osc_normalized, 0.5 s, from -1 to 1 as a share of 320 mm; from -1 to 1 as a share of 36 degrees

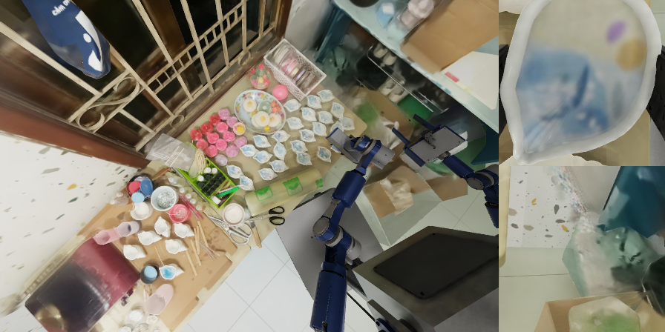R 387 -405 116, 92 -1 -39, 10 -96 27, 86. L 431 -142 40, 8 -27 -96, -95 -32 1, 55. Camera 423 316 913, 13 -7 -99, -45 -89 0

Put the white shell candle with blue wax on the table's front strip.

[0.000, 0.000, 0.000, 0.000, 0.000, 0.000, -1.00, -0.002, 0.001, -0.019, 0.000, 0.000, 0.000, -0.13]
